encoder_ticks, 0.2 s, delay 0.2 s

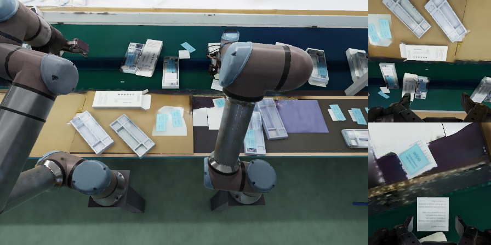R joints 83 -64 103 -129 -90 11, 604 -242 44, 0 0 -100, 29 96 0, 77. L joints 73 -127 111 -103 -81 -16, 375 367 436, 50 0 -86, -2 100 -1, 88. Camera -175 -5 930, 49 -3 -87, -1 -100 2
2996,1323,3218,583,1025,2173,77,2874,606,3316,873,1123,1864,88

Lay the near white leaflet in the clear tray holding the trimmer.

2995,1351,3235,539,1025,2172,77,2874,606,3316,873,1123,1864,88
